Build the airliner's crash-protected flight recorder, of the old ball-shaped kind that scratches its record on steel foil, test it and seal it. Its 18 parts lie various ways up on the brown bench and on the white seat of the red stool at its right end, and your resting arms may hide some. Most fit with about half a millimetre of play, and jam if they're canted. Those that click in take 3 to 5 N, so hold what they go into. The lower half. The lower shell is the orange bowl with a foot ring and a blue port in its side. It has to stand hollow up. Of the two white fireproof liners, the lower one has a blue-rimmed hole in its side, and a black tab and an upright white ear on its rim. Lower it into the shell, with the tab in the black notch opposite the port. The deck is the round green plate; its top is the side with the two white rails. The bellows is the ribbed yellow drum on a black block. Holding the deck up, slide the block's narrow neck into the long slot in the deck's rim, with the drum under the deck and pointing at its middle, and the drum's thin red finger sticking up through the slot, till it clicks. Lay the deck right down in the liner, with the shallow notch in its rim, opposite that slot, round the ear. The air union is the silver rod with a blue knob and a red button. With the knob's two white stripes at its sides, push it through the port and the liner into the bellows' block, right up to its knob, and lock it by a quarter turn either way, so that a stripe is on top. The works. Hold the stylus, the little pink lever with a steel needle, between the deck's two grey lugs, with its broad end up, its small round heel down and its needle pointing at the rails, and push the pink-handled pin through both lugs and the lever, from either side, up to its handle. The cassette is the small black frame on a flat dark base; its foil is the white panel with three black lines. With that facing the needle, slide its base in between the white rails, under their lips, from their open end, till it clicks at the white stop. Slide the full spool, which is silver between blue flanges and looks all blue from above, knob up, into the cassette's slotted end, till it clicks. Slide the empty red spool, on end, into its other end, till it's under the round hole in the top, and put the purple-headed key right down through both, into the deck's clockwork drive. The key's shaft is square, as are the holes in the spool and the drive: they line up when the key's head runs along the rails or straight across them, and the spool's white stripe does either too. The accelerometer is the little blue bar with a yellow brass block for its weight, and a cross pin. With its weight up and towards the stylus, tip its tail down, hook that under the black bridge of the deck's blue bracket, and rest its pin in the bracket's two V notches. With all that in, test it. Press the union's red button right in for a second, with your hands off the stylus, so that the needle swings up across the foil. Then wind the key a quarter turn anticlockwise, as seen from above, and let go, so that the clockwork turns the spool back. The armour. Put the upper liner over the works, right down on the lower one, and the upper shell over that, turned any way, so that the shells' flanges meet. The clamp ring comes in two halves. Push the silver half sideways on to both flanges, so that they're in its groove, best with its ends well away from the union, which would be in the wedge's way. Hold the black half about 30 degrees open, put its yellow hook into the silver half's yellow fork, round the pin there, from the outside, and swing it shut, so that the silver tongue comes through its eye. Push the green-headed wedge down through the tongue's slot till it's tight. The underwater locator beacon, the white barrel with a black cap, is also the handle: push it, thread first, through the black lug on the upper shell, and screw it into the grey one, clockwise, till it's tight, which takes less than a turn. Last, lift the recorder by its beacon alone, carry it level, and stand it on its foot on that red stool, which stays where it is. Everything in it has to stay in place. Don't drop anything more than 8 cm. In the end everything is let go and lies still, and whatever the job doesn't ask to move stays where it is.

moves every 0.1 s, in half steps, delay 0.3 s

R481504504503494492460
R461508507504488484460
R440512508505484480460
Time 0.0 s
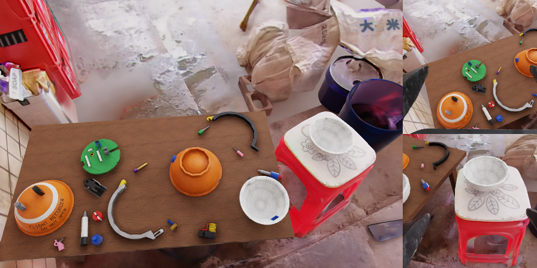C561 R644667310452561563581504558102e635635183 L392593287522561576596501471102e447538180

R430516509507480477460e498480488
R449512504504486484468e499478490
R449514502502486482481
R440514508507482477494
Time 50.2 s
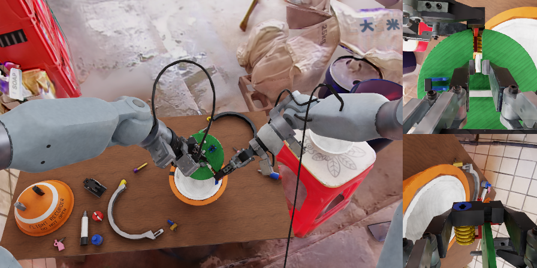C561 R512690321423550460467415458053e597585302 L500685330552585507429548449019e419559273

hold
R498498502
R493498505
R491498509
R491498509e475496509
R486498512e470496510
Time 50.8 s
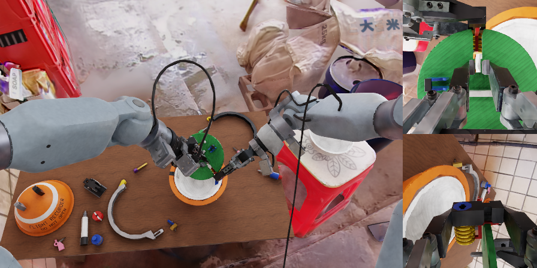C561 R512690321423550460467415458053e595585303 L500685330552585507429548449019e419559273

R486498514
R486496516
R486498514
R488498513
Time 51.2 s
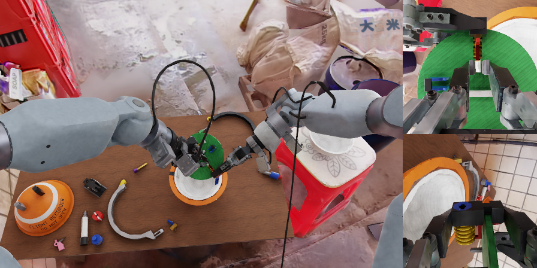C561 R509690324423550460467415458053e592584304 L500684330552585507429548449019e419559273

R489498511
R489498509e479500507
R491498509e479498507
R491498511
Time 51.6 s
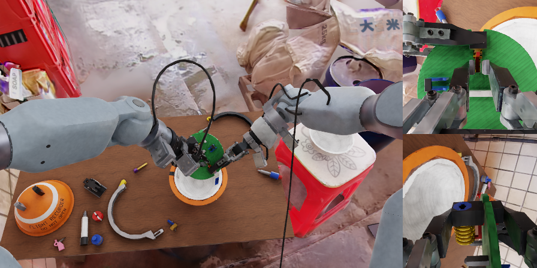C561 R508689326423550460467415458053e590585305 L500684330552585507429548449019e419559273

R490496513
R493498507
R496498503
R496498503
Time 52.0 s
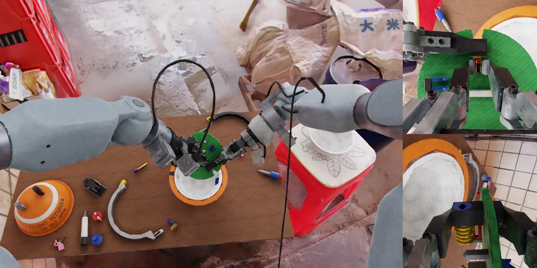C561 R506689328423550460466415459053e587585306 L500684330552585507429548449019e419559273

R496498503
R496498501
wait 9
R500500500500500500514
R500500500500500500514
R500500500500500500511
R502504496
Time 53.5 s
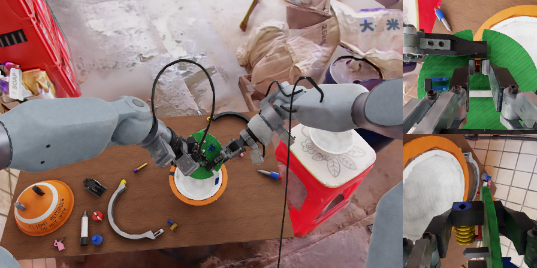C561 R506689328423550460466415459053e587585306 L499684330552585507429548449019e419559273

R523492509 L499502504496494501490
R542478520 L500506502492488503490
R556472533 L499508506487480504490
R564470536 L499510506483476504490
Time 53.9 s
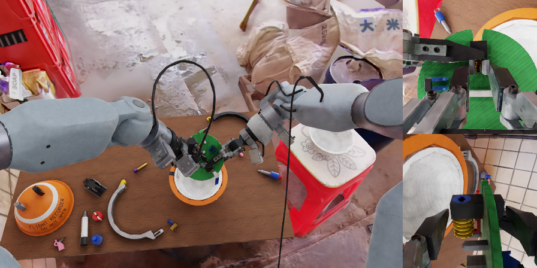C561 R506688328423549459467415459065e587585306 L500685329552585506429547447019e420559274

R543484524 L497508506490486503490
R550498519497512492480 L495510505490486503490
R569502513494520487480 L497510506485478504490
R561502512495518491486 L497508506490482503490
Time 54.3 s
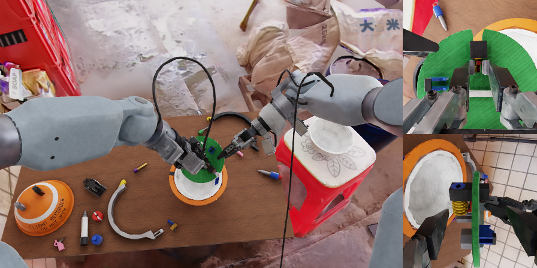C561 R515682335423550460467415458065e590583304 L501686328550587504436540434019e423558275

R552514501493522489500 L497508506488482502490
R557526495492530483500 L497512506481474506490
R570530491490534481500 L499514508481472506490
R568528489490534481500e506458472 L499512506483474506490e498514512
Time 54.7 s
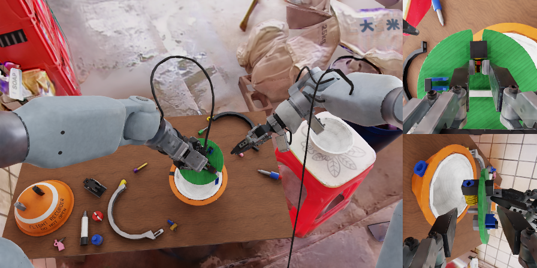C561 R525683337422555469455417466045e595579300 L501688327548588502446531421019e425559277

R564528486490534483500e489456478 L498514504483472506490e496514512
R563534484488532480500 L501510504481472504490
R553534483486532482500 L499512504481472506490
R542530483486532484500 L499512508483472508490
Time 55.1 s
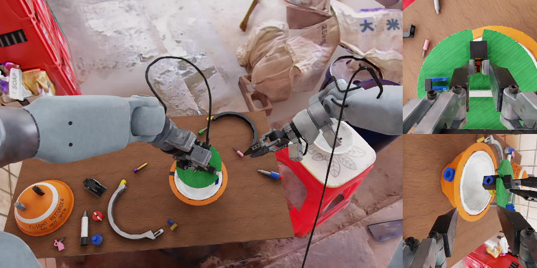C561 R538688337424563485439423484045e599572295 L501690327544590499464517408019e426560279

R534530484488534484500e464470495 L499522504485474506490
R527530481486534486500e453472502 L501532506485474506490e495528522
R519532478483532488500 L498544504489484505490e493538525
R513532479485534490500 L501548504496494499490
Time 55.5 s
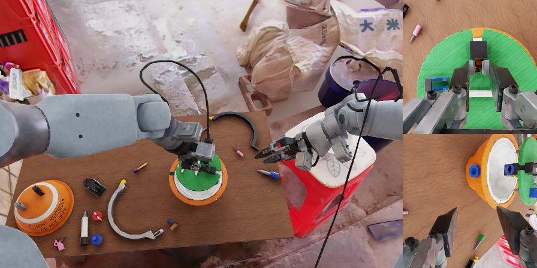C561 R546694337429571499429430507045e596567292 L502692326541591495483503402019e428563282

R503530480485534490500 L498532504
R499530478483534492500 L496512501
R497528479483532494500 L495500505
R497528479482532496500e502498498 L495500505e484512500
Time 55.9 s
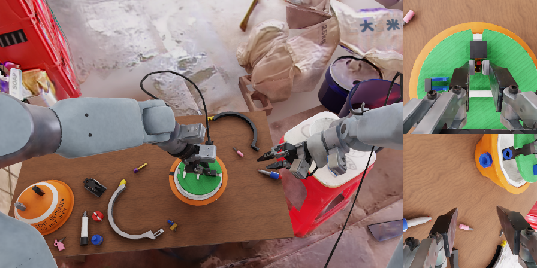C561 R548700335436576509430437533045e589563293 L503701325540591493490497401019e427568286

R495530479480534497500e521502495 L497500506e482514500
R490522485482536502500
R490520487482532502500
R492524483480530501500e524510499 L496500503
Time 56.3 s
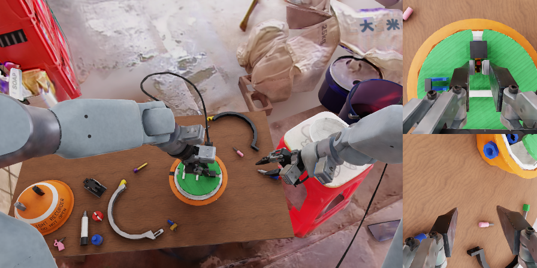C561 R547705333442580516439445557045e585562293 L502701326540591494490498400019e426569286

R494524481479532503500e545514494 L498502502
R490518487481534508500
R497518490479532507500 Le486510500
R507522489479530507500e547520494 Le484510500
